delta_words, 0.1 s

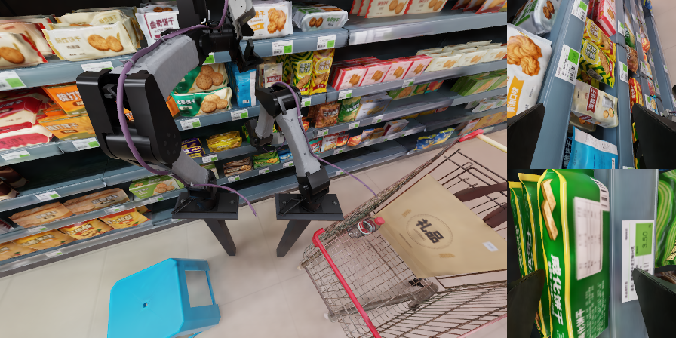R 50 655 729, 41 53 74, 17 76 -63, 87. L 6 169 601, 90 6 42, 31 58 -75, 87. Camera 441, -1 79 61, 100 1 0

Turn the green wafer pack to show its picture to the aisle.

R left 1 down 1 near 13 tipaway 0 L right 0
